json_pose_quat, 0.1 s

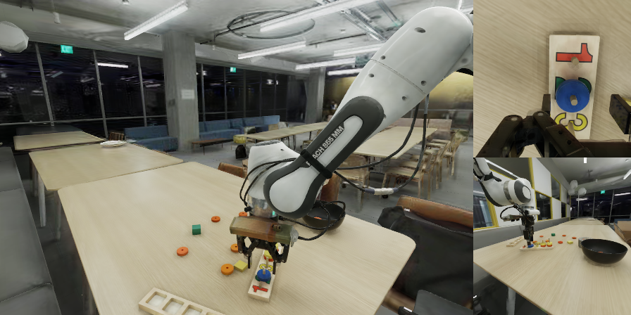R 514 143 42, -1 2 -100, 89 45 0, 61. Camera 180 566 482, 69 -68 -24, -70 -71 -1
{"arm": {"position": [0.514, 0.143, 0.042], "rotation": [0.010, -0.523, -0.852, -0.008], "gripper": 0.061}}

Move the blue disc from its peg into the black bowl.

{"arm": {"position": [0.509, 0.142, 0.031], "rotation": [0.001, -0.527, -0.850, 0.000], "gripper": 0.060}}
